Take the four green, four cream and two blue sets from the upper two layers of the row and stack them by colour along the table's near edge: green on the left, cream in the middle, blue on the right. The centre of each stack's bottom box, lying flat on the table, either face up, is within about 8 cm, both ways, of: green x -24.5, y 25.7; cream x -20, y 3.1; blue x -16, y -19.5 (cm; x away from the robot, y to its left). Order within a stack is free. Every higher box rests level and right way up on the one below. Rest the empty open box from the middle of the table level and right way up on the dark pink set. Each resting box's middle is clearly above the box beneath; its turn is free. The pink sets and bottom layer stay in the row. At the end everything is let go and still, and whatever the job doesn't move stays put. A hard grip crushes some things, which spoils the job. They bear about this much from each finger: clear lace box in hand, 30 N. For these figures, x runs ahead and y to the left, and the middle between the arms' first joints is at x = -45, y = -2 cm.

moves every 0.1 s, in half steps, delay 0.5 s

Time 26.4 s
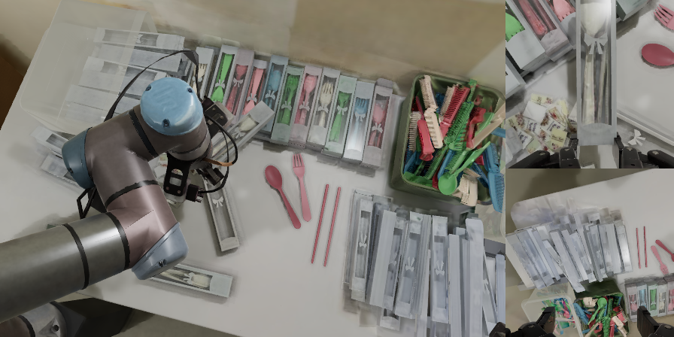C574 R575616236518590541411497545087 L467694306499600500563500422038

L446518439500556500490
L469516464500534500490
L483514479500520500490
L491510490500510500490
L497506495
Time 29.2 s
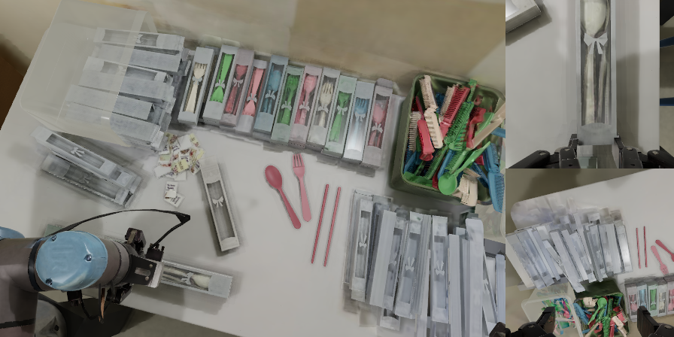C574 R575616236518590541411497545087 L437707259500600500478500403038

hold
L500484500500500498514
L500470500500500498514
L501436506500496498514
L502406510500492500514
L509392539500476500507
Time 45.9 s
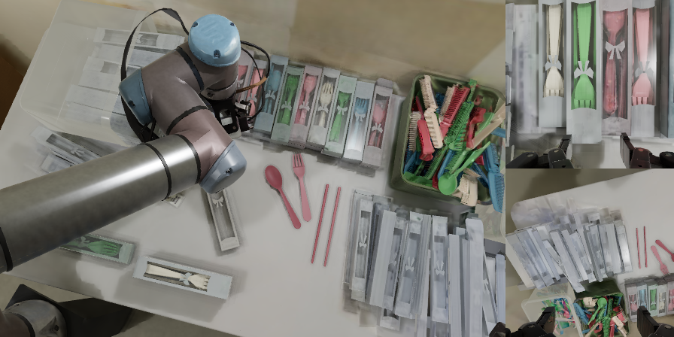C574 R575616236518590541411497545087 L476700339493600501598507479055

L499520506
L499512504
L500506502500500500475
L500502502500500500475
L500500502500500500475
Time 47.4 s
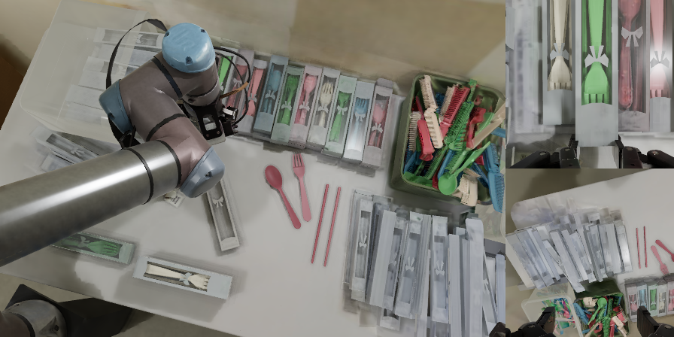C574 R575616236518590541411497545087 L472703337500600500598500479038

L320480372500592500490
L295492372500608500490
L278496372500618500490
L269500374500624500490
L262504373500628500490
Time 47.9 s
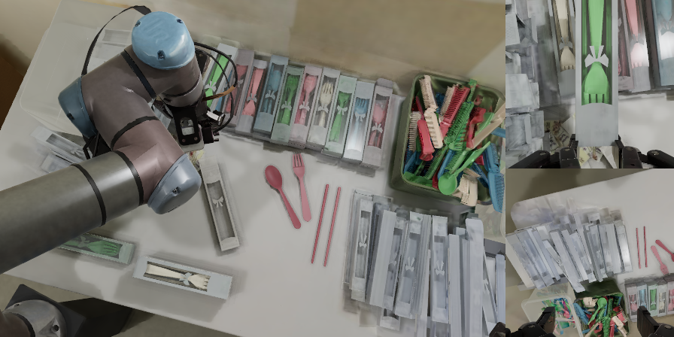C574 R575616236518590541411497545087 L465687327500600500593500464038

L262510382500626500490
L264518389500622500490
L282530414500610500490
L298540435500598500490
L337550461500580500490
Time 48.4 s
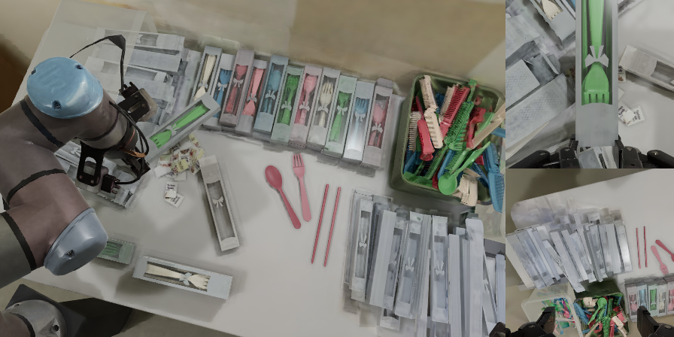C574 R575616236518590541411497545087 L435685309500600500559500420038

L370556479500566500490
L413556490500546500490
L446554496500530500490
L470542497500518500490
L485532497500510500490
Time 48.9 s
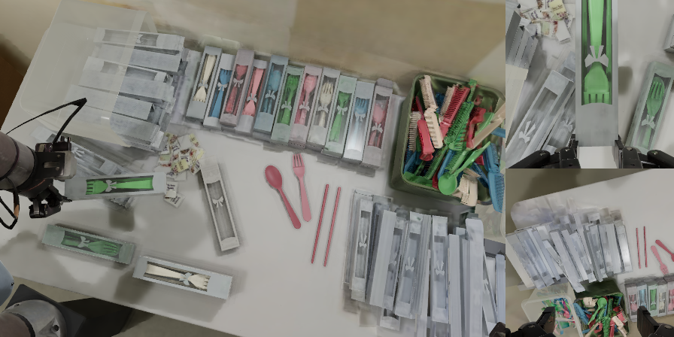C574 R575616236518590541411497545087 L401687294500600500503500400038

L493520497
L496512499
L498508499
L498504499
L500504498
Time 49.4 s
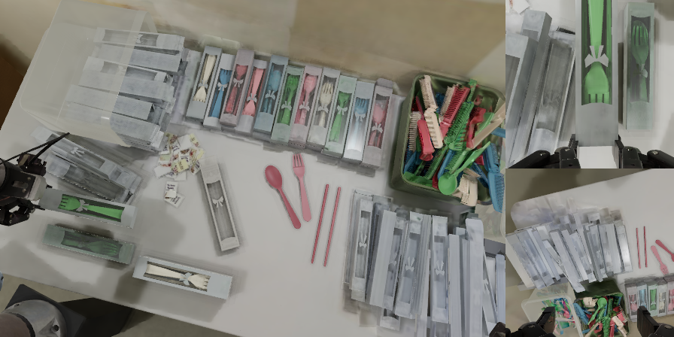C574 R575616236518590541411497545087 L388695293500600500479500402038

hold
hold
hold
hold
hold
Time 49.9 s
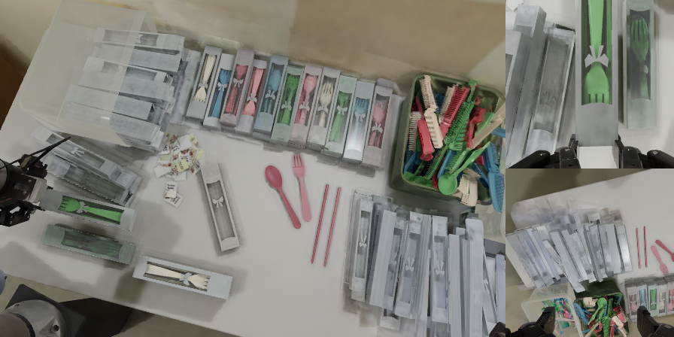C574 R575616236518590541411497545087 L387697293500600500477500403038

hold
L498498490
L495498479
L487502452
L481506428
L475520413
L474532408
L478546425
L485556444
L490554465
L493546481
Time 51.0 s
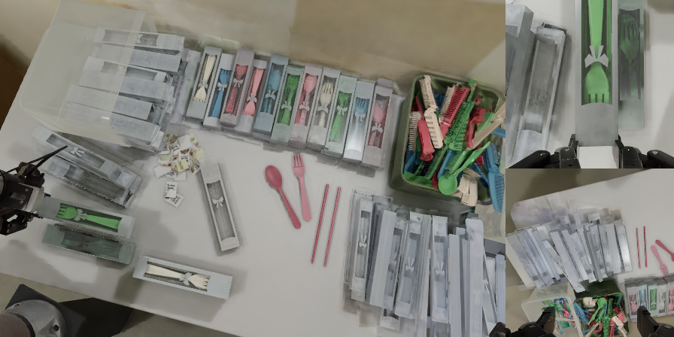C574 R575616236518590541411497545087 L386697288500600500477500403038

L498532492
L499520496
L500510498
L500506500
hold
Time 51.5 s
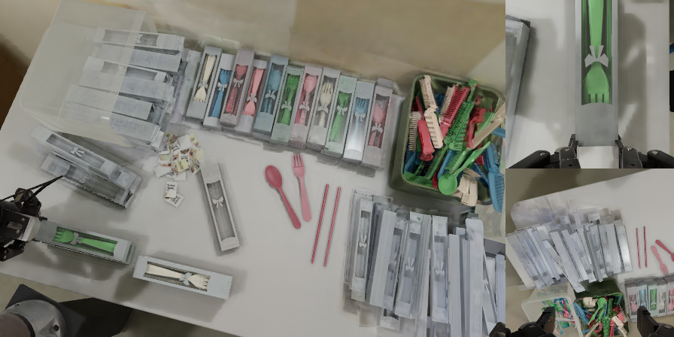C574 R575616236518590541411497545087 L383704277500600500477500403038

hold
hold
hold
hold
hold
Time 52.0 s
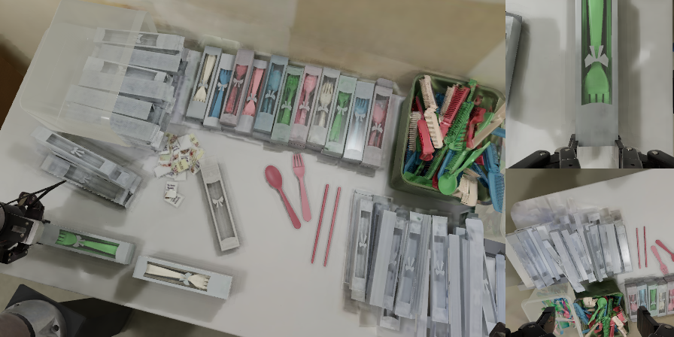C574 R575616236518590541411497545087 L383707276500600500477500403038

L498486500500500500517
L498472500500500500517
L504436501500498500517
L511406502500496500517
L541394507500492500509
L569392512500488500500
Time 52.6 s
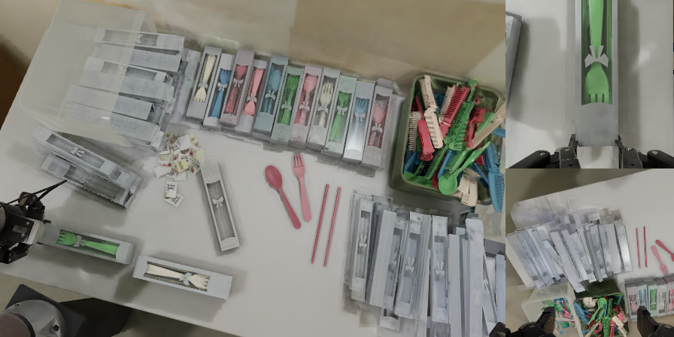C574 R575616236518590541411497545087 L383707276500600500477500403038

L616416522500480500500
L655440531500474500500
L690466537500464500500
L716482543500456500500
L733492546500448500500
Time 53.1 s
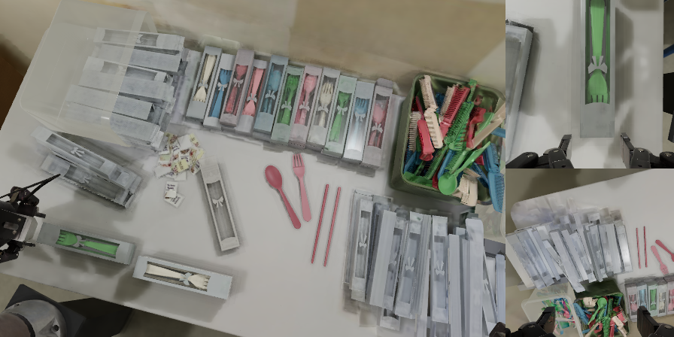C574 R575616236518590541411497545087 L385698277500600500479500402055

L741496546500442500500
L745498547500434500500
L747500546500430500500
L747502546500424500500
L747502546500420500500
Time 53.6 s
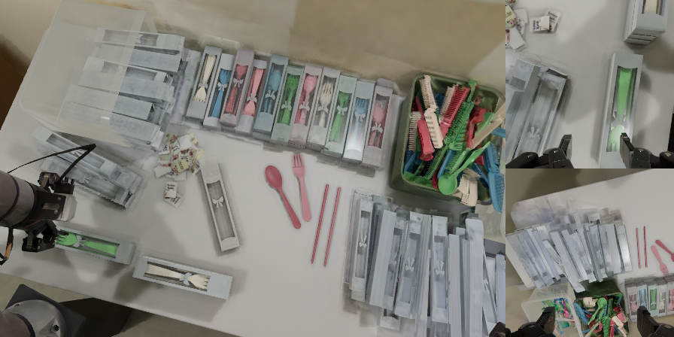C574 R575616236518590541411497545087 L408689282500600500494500400055

L747502546502416500500
L748502548502414500500
L748502548502414500500
L748502548500416498500
L748502548500418498500
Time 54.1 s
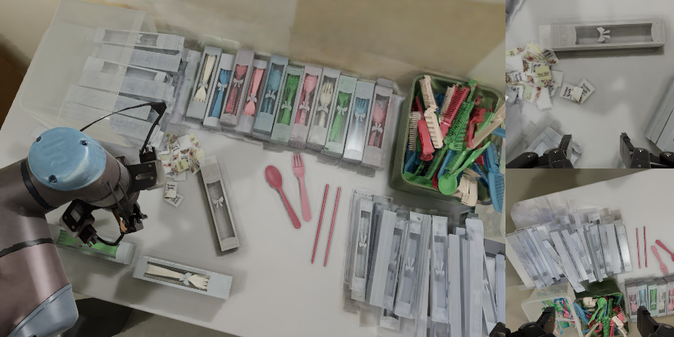C574 R575616236518590541411497545087 L444689289499600500528500404055

L745502547500422500500
L745502547500426500500
L745502547500430500500
L743506547500438500500
L743510547500444500500
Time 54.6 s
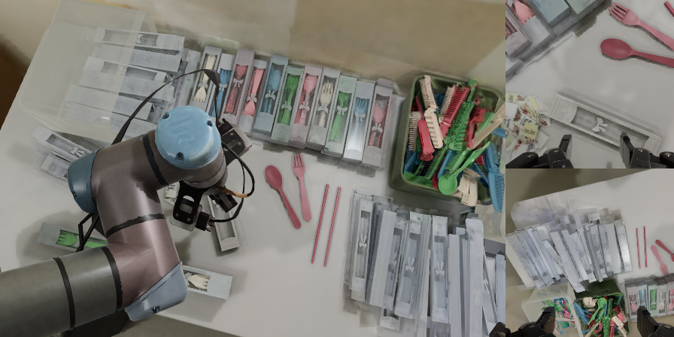C574 R575616236518590541411497545087 L481689297500600500567500425055

L728520543500452500500
L713528540500458500500
L672538531500468500500
L636542525500474500500
L590542516500482500500
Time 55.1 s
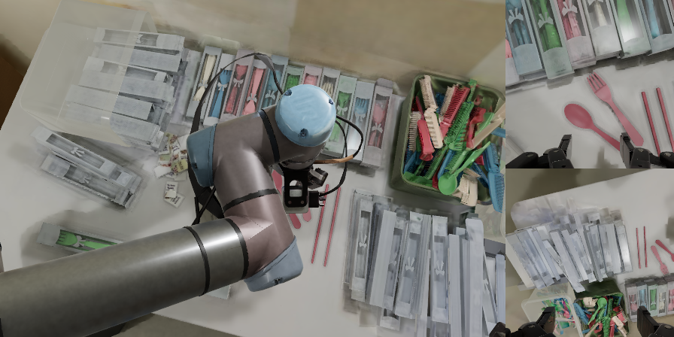C574 R575616236518590541411497545087 L518689304500600500590500456055

L556540509500490500500
L530532503500494500500
L515522501
L508514500
L506506499
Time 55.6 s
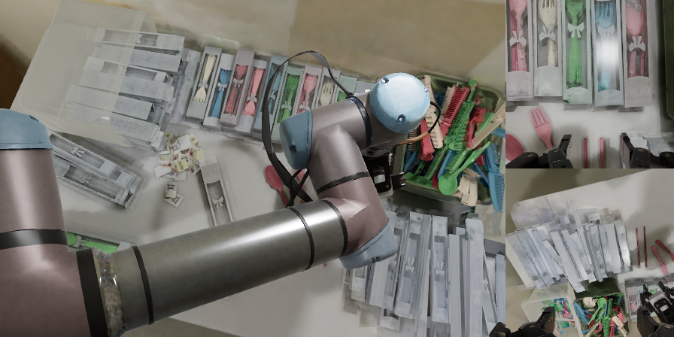C574 R575616236518590541411497545087 L547693310500600500597500475055

L504502499
hold
hold
hold
hold
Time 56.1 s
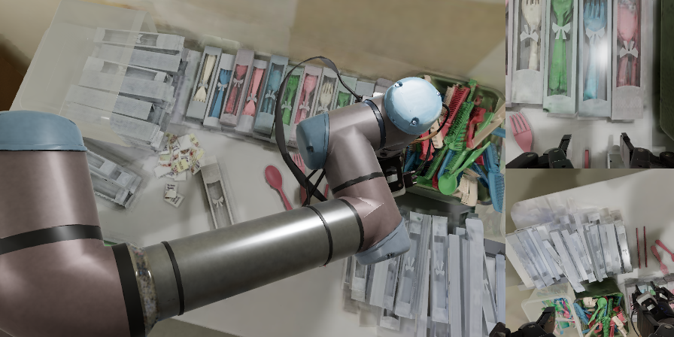C574 R575616236518590541411497545087 L552698311500600500598500478055

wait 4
L499504502
L499506502
L497520505500502500500
L496534507
L496550507
L496562507
L496556509
L498548511
L500532518
